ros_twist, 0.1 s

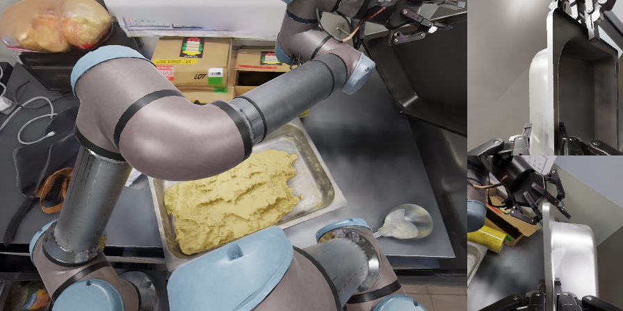R 386 -426 482, 69 7 -72, 45 -82 36, 12. L 542 -381 451, -15 -98 -13, -63 20 -75, 32. Camera 81 2 769, 43 4 -90, 4 -100 -3

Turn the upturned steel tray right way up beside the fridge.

right_twist: {linear: {x: 0.005, y: -0.018, z: 0.004}, angular: {x: 0.07, y: 0.02, z: -0.04}}
right_gripper: {position: 0.000}
left_twist: {linear: {x: 0.005, y: -0.026, z: 0.009}, angular: {x: -0.07, y: 0.00, z: 0.04}}
left_gripper: {position: 0.031}
